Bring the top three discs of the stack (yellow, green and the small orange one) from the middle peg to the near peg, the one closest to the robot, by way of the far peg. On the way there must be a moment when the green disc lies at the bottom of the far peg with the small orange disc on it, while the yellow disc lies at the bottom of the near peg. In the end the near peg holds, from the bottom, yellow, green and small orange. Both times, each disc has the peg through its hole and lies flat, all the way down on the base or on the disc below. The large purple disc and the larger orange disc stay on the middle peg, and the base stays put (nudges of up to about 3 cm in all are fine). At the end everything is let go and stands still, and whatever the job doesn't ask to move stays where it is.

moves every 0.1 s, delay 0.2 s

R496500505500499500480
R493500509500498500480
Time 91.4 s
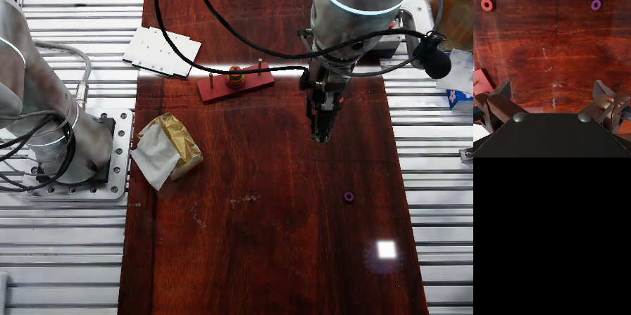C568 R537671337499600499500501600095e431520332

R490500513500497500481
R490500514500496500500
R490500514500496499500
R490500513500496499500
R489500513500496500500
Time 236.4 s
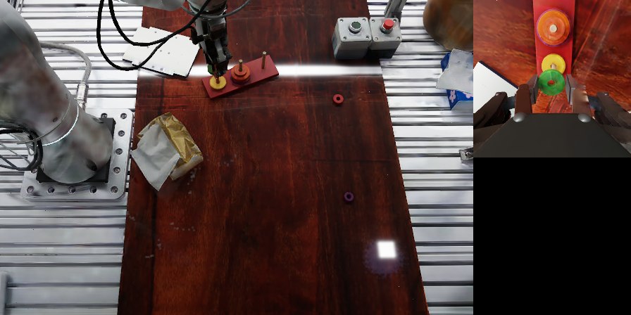C568 R490700383501600500461500592035e444530303

R502501499
R501502499
R501503498
R500502497
R498502496
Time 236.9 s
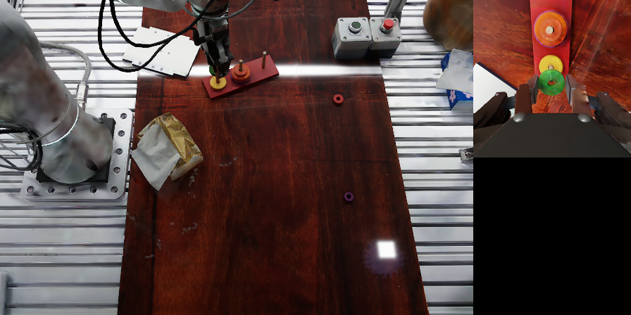C568 R491700382501600500461500592035e444530303

R497501496
R496500496e498502494
R495500498e498502494
R495500501
R496500502
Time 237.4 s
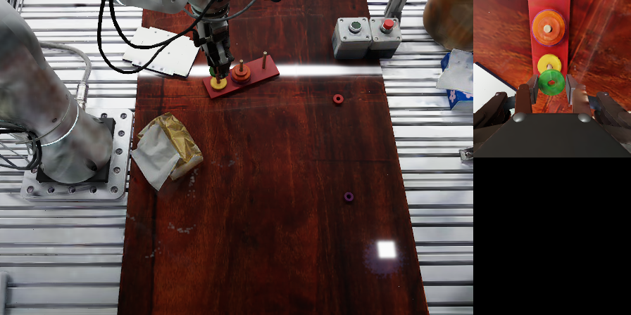C568 R491700381501600500461500592035e444530302

R499500502
R501500502
R501500502
hold
hold
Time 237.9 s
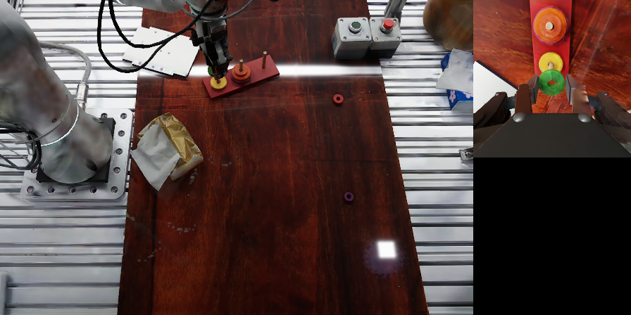C568 R490700382500600500461500592035e444530302

R501501500
hold
R500500500
hold
hold
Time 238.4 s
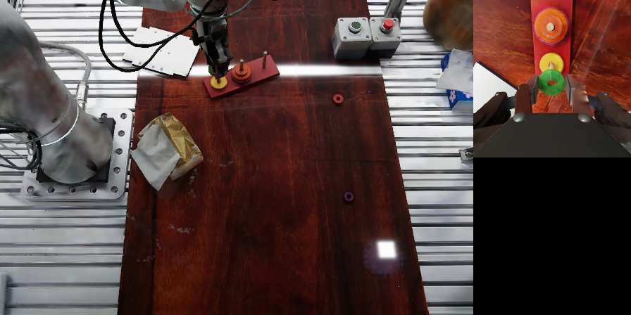C568 R490700382501600500461500592035e444531302

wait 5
R500499500
R500497500
R501497502
R503497503
R504498503
R504498503
R503499503
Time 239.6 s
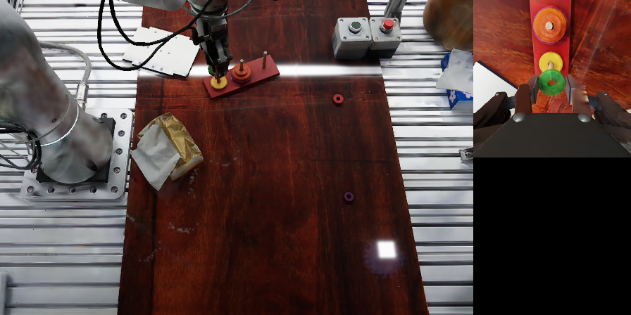C568 R490699382500600500462500592035e444531301

R502500503
R501501502
hold
hold
hold
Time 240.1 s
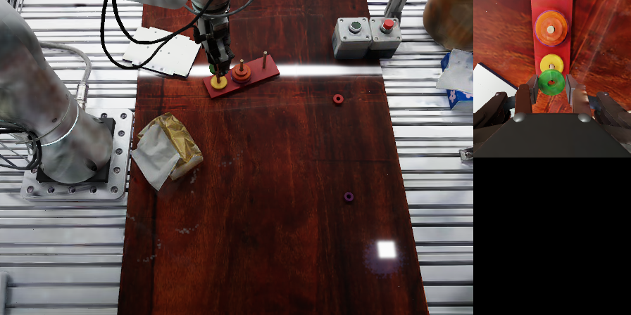C568 R491699383500600500461500592035e445531301

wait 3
R500500500
R499501499
hold
R499501498
hold
R500501499
hold
R500501500
R499501500
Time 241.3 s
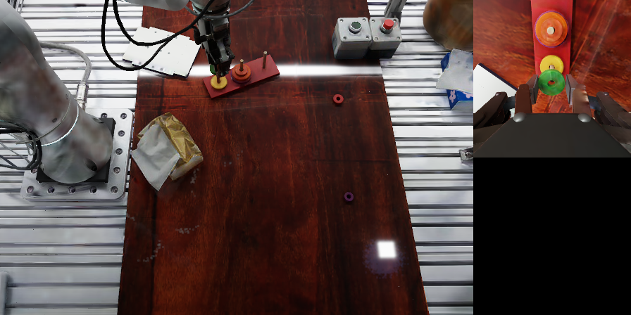C568 R491699383501600500461500592035e445531302

R499502501
R499502500
R500500500
R500500500
hold
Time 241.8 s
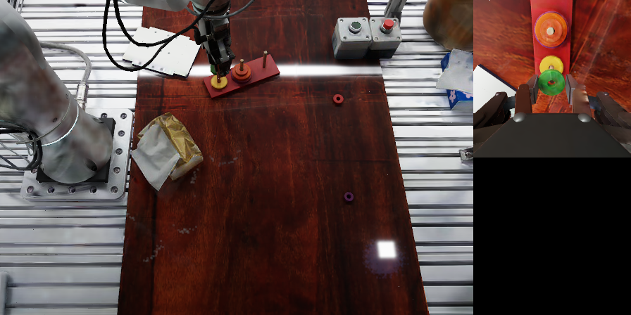C568 R492700383501600500461500592035e446531302

R499499500
R499498500
hold
hold
hold
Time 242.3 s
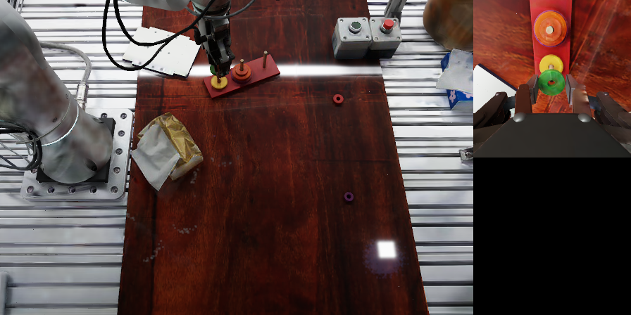C568 R491699383500600500462500592035e445531302

hold
R499500502
R497501502
R497503502
R499504501
R499505501
R500503500e504502499
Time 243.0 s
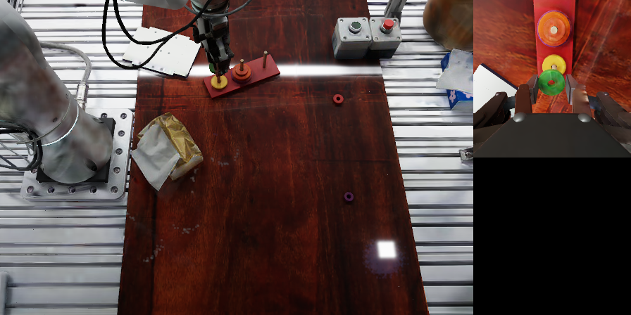C568 R491699384501600500461500592035e446531302

R500502499
R501505500e507504498
R501506499
R502505498e505503497
R500506496
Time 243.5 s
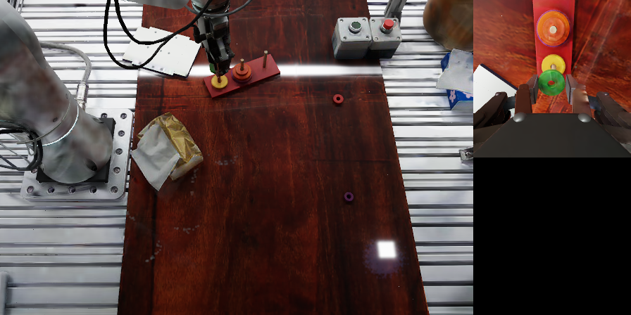C568 R491700384501600500461500592035e446531302

R499505495e503503496
R498506495
R498506495e504504495
R496506495e505504494
R495507495e506505494
